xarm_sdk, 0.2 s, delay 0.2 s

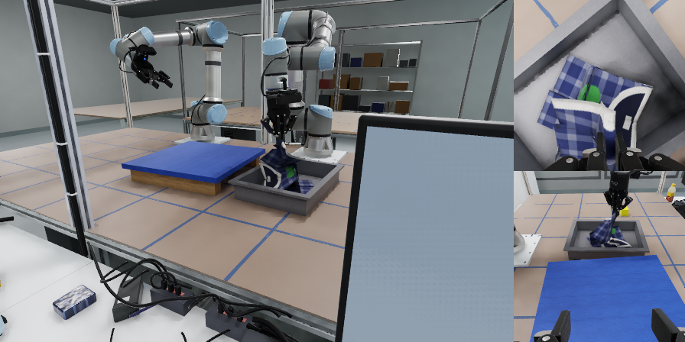R 460 -196 359, -1 84 -54, 100 1 0, 78. L 530 384 189, -3 8 -100, 78 -62 -8, 12. Camera 1451 774 411, -84 -44 -31, -46 89 0
right.set_servo_cartesian([460.2, -196.4, 358.6, -179.5, -57.0, 90.0])
right.set_gripper_position(753)
left.set_servo_cartesian([530.1, 384.2, 189.0, -175.7, -2.7, 51.4])
left.set_gripper_position(112)

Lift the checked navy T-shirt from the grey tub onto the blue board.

right.set_gripper_position(755)
left.set_servo_cartesian([500.3, 394.3, 303.2, -179.9, 0.2, 51.9])
left.set_gripper_position(0)
